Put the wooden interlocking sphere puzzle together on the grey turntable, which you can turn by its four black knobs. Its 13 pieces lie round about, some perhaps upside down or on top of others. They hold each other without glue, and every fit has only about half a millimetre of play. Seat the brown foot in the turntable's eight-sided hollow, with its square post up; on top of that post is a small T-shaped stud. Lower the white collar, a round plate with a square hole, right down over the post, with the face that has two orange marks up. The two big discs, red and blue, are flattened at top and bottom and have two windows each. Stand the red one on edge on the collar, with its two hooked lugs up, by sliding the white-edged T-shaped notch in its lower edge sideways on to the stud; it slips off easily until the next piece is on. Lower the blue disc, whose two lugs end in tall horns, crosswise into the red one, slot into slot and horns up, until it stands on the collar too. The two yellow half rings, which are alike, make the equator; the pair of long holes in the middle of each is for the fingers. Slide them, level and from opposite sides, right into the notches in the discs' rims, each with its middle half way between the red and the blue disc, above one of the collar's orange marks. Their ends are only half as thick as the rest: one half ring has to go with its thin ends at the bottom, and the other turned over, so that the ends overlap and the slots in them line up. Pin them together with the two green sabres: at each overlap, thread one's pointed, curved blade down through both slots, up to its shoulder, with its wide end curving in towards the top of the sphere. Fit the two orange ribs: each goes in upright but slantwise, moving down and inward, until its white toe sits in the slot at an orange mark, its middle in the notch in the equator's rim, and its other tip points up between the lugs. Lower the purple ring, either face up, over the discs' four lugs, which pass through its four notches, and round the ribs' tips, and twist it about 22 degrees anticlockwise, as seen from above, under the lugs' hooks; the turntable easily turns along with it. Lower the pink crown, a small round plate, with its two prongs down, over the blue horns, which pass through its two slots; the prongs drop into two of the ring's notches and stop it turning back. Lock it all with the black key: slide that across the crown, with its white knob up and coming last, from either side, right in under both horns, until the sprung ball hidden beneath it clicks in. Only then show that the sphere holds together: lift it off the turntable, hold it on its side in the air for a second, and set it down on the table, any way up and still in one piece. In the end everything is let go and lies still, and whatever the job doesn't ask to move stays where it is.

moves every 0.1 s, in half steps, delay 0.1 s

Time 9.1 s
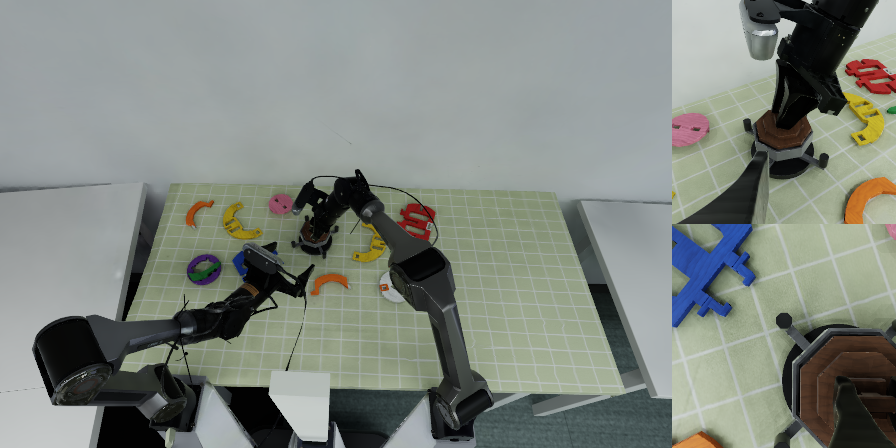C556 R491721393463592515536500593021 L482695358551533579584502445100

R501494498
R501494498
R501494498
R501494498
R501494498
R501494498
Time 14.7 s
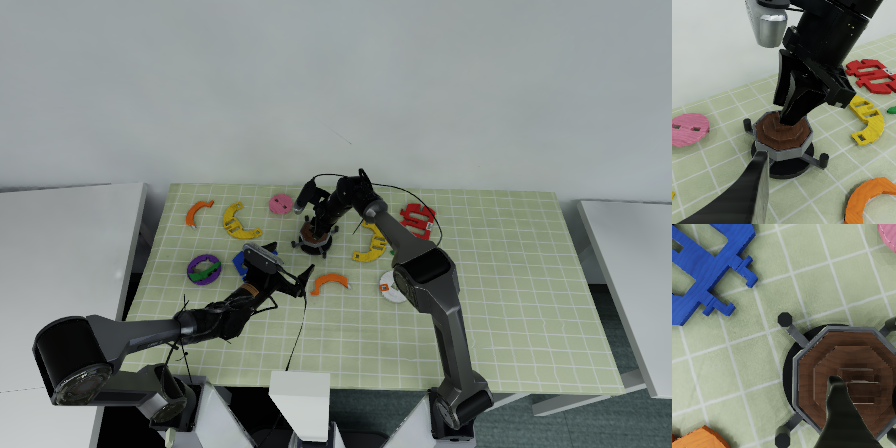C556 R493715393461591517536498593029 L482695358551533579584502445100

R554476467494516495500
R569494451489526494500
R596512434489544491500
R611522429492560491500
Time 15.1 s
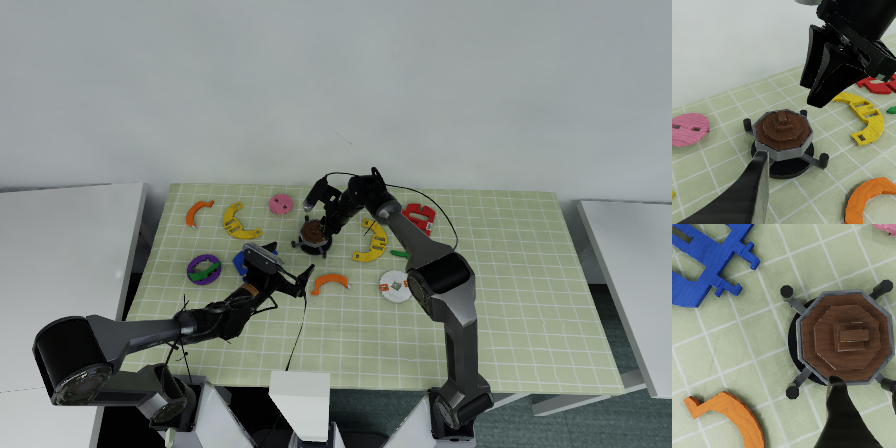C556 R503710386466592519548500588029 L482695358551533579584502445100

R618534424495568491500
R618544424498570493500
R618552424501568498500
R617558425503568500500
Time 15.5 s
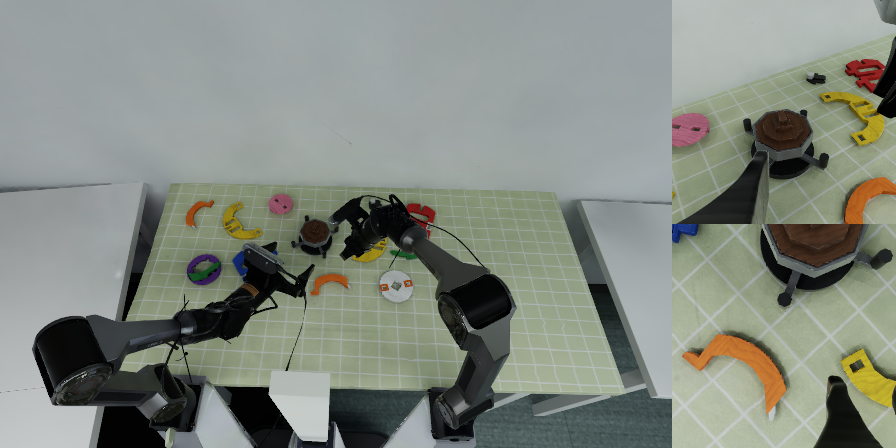C556 R522716372480594528577498563029 L482695358551533579584502445100

R608558429505562504500
R600556432503558505500
R584546442503548505500
R572538451503540505500
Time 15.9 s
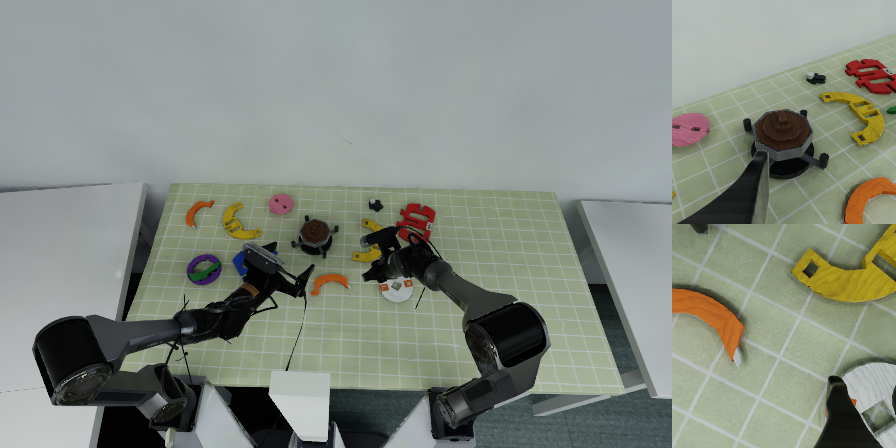C556 R539724360489593535594498534029 L482695358551533579584502445100

R555528462502528504500
R543522470500520503500
R525514482499512502500
R513510490
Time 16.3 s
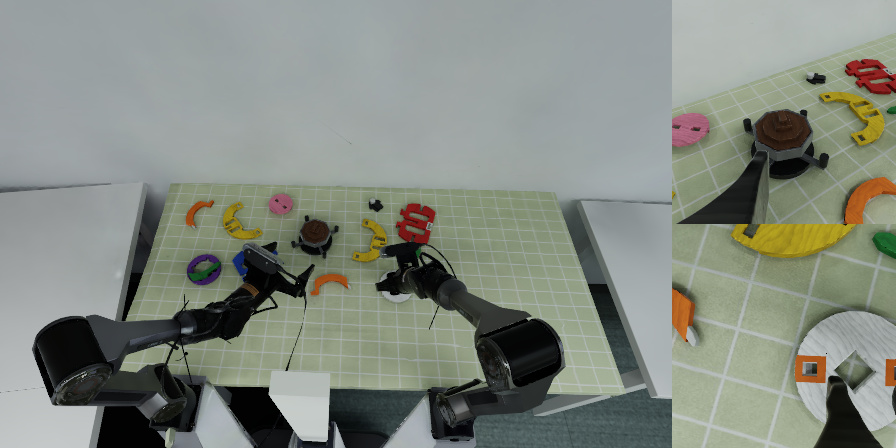C556 R546726356492592538598500521029 L482695358551533579584502445100

R506508492
R505510494
R505510494
R506510492
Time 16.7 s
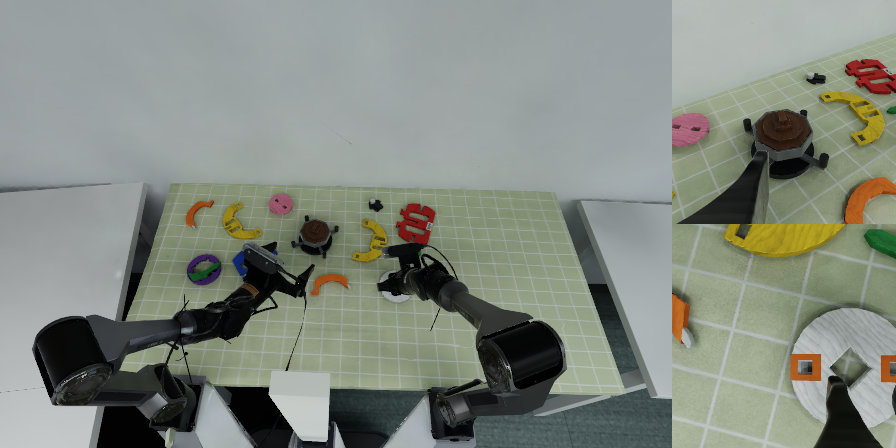C556 R547726356492592539598500519029 L482695358551533579584502445100

R504508493
R502506494
R501504498
hold
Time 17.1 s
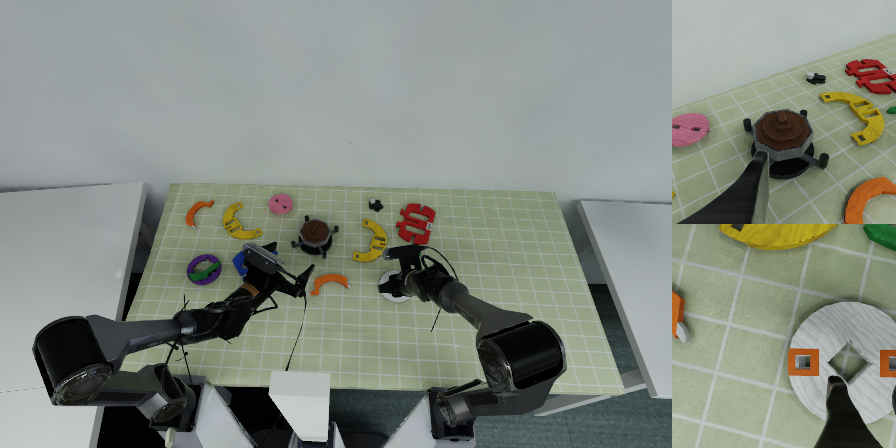C556 R547727355493592538598500519029 L482695358551533579584502445100

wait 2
R500502500500498500540
R500502500500500500540
R500502500500500500540
R498502499500500500537
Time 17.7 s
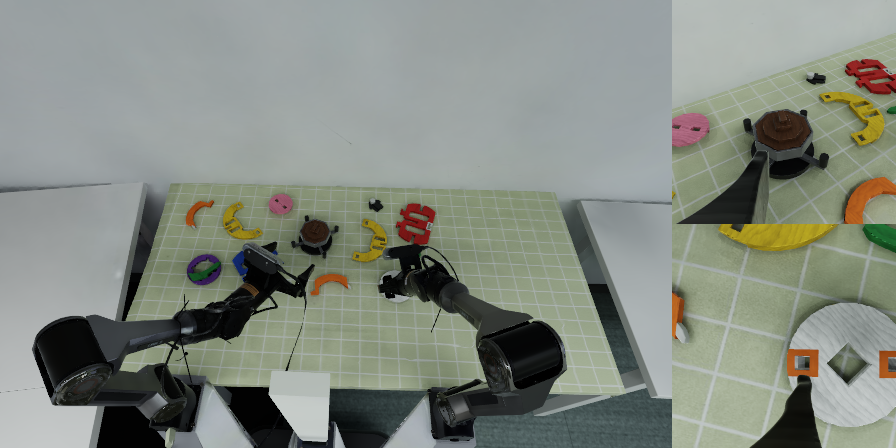C556 R547727355493592538598500519076 L482695358551533579584502445100

R500502497500500500524
R500502497500500500508
hold
hold
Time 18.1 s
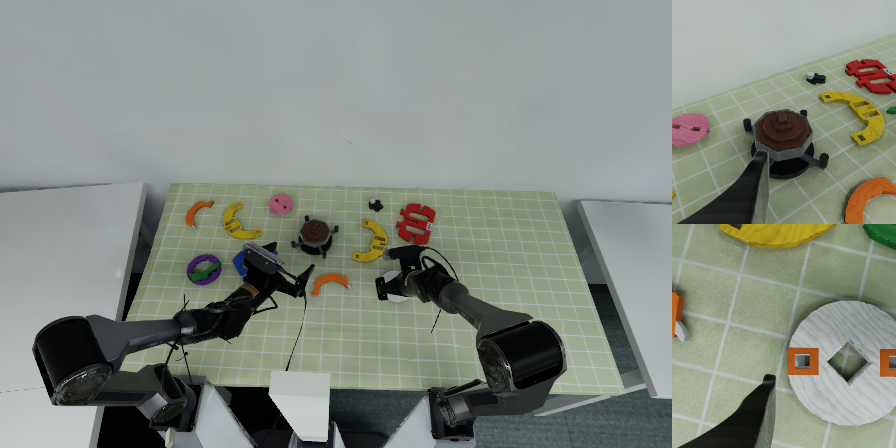C556 R547727355493592538598500519099 L482695358551533579584502445100

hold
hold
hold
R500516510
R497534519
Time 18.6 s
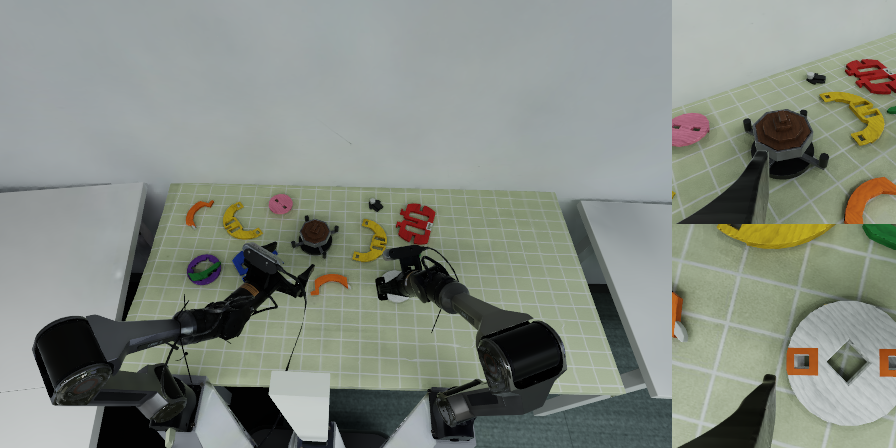C556 R547728355493592538598500519099 L482695358551533579584502445100

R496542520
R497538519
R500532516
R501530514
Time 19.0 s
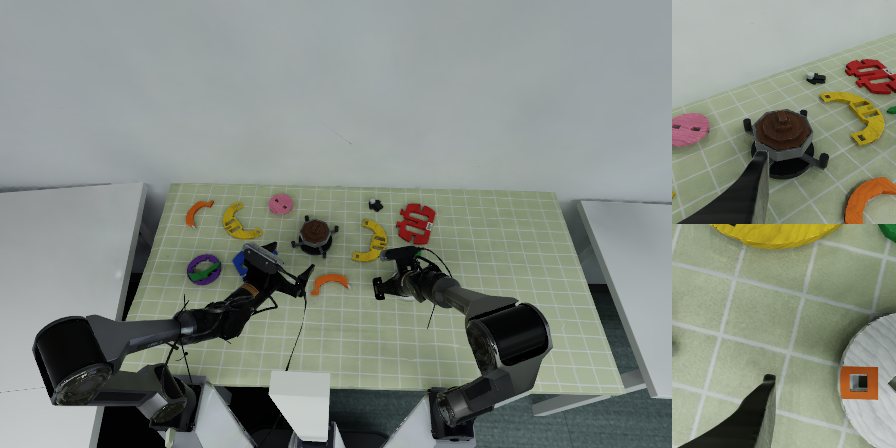C556 R546734358492592538598500520099 L482695358551533579584502445100

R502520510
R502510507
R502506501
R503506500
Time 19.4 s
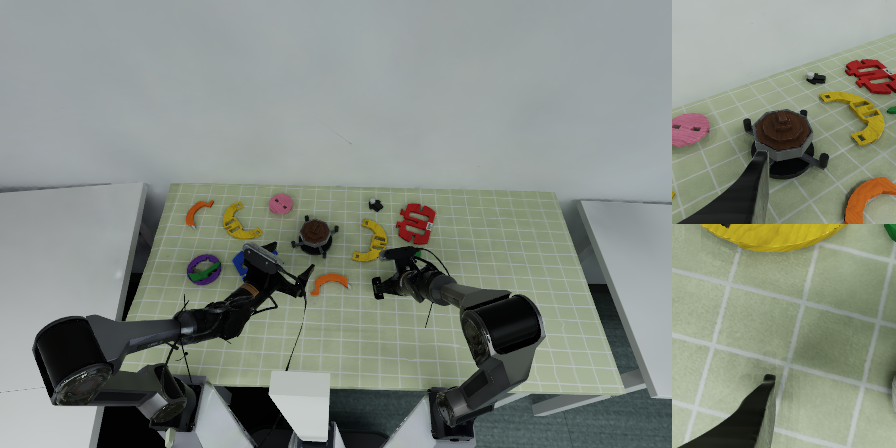C556 R546736359492592539598500520099 L482695358551533579584502445100

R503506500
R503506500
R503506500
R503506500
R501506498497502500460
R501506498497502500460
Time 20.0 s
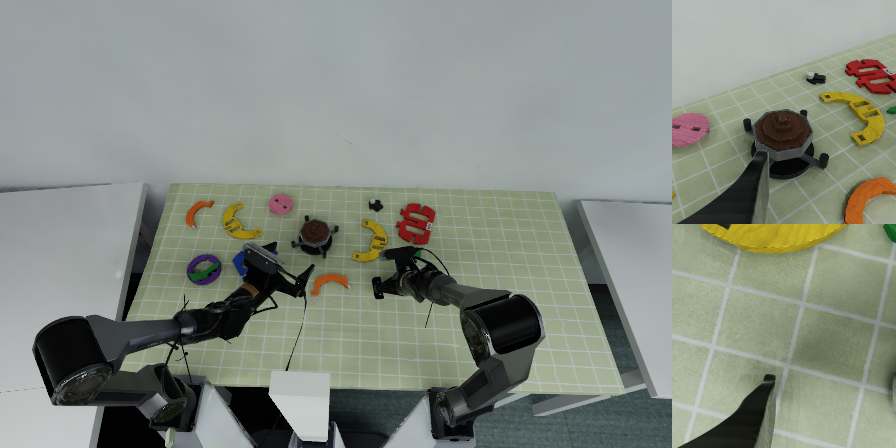C556 R547736360493592539598500519085 L482695358551533579584502445100

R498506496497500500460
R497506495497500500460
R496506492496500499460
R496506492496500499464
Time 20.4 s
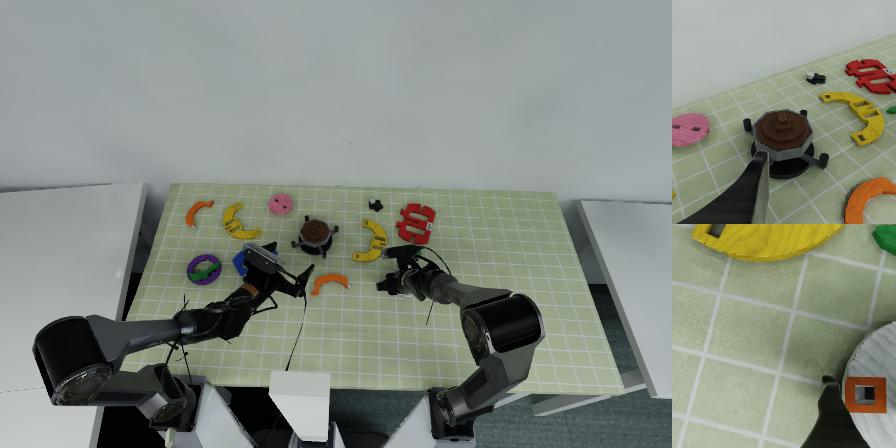C556 R547735361492591540598500519021 L482695358551533579584502445100

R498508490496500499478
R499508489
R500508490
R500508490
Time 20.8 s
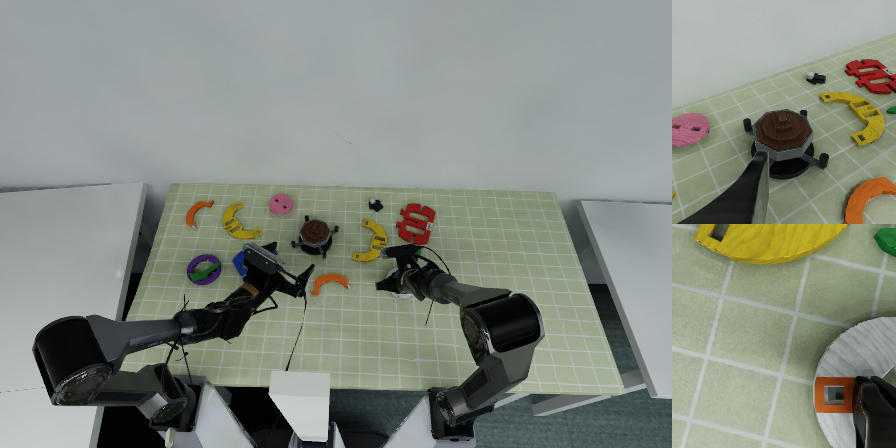C556 R547736361492591540598500519000 L482695358551533579584502445100

R500506490
R500508490
R500508490
R500506490
R500508490
R500508490
R500508490
R500508490
R500506490
R500508490496500499520
R500508490496500499520
R499508489496500499513
R499508489
R500508490
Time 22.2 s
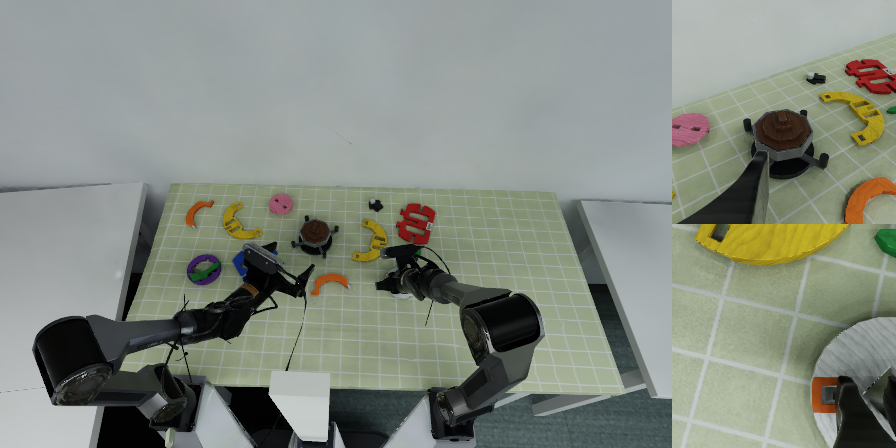C556 R547736361492591540598500519018 L482695358551533579584502445100

R500508490
R502496488
R503486487498500499500
R506474484
R506462484
R504446483
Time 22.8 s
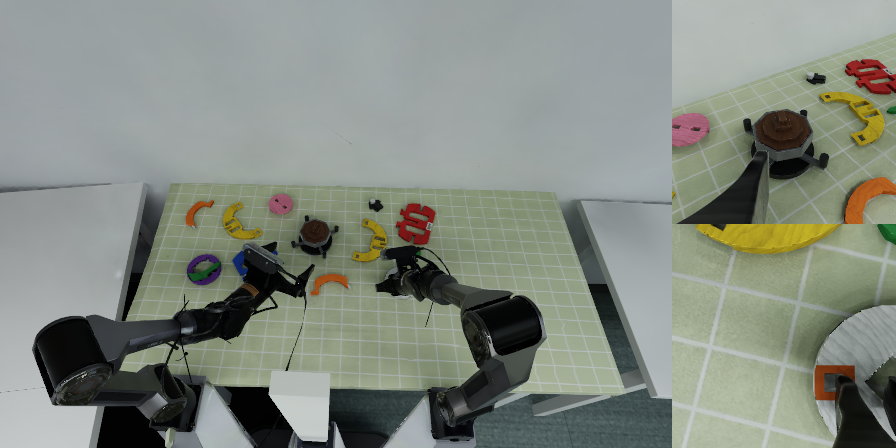C556 R547734358493592537598500518019 L482695358551533579584502445100

R503436484506498502500
R502450491506498502500
R501468498506498502500
R502480501
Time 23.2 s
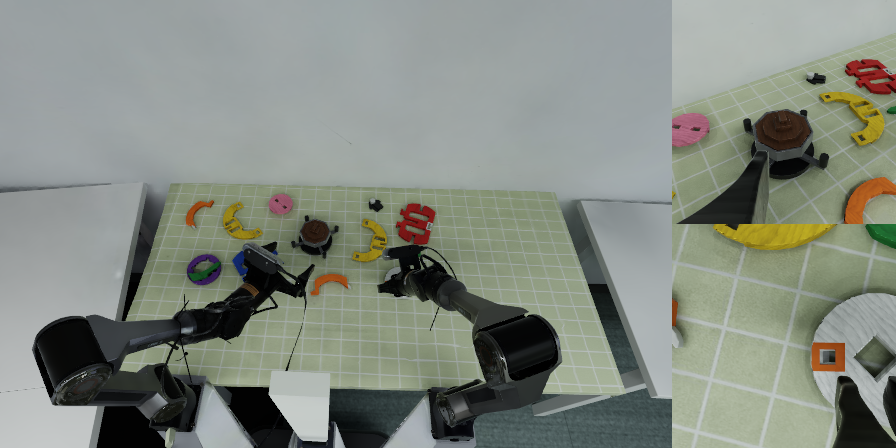C556 R547729356492592538598500519019 L482695358551533579584502445100

R502482504
R503480505
R503480505
R502486504
